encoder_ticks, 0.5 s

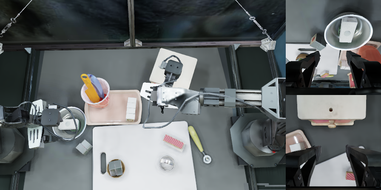R joints -11 7 9 -20 78 106, 132 -112 149, 33 -13 -94, -36 -93 1, 43. L joints 16 -44 64 -9 40 18, 38 254 116, 2 -51 -86, 100 5 -1, 53. Camera -170 -17 995, 35 -2 -94, -3 -100 1
1928,2129,2150,1822,2937,3259,43,2228,1546,2781,1943,2499,2248,53

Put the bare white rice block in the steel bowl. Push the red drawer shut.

1934,2124,2128,1826,2960,3256,45,2067,1562,2728,2059,2533,2047,61
